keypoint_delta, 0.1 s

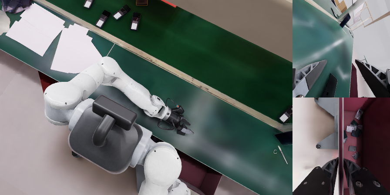R 132 1202 -255, -10 99 11, 48 -5 87, 11. L 244 1079 16, 84 30 -46, -2 -82 -57, 80. Camera 1126, 0 98 18, 100 0 0

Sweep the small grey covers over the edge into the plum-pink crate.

R500500500505499509495501491 L492509486501501500500501500
